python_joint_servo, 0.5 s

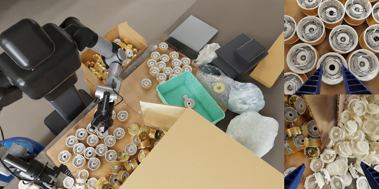R joints 2 -49 -13 -126 -50 61 -85, 434 -330 213, 77 19 -61, 25 -97 1, 103. L joints -25 31 -39 -115 44 72 110, 296 -13 67, 14 -55 -82, -97 -25 0, 38. Camera 732 -133 1288, -30 34 -89, 75 66 0
right.servo_j([0.029, -0.847, -0.228, -2.203, -0.879, 1.070, -1.490])
right.gripper.move(0.103)
left.servo_j([-0.429, 0.538, -0.678, -2.009, 0.766, 1.262, 1.920])
left.gripper.move(0.038)

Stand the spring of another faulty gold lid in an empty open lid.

left.servo_j([-0.390, 0.721, -0.479, -2.256, 0.935, 1.387, 1.836])
left.gripper.move(0.000)
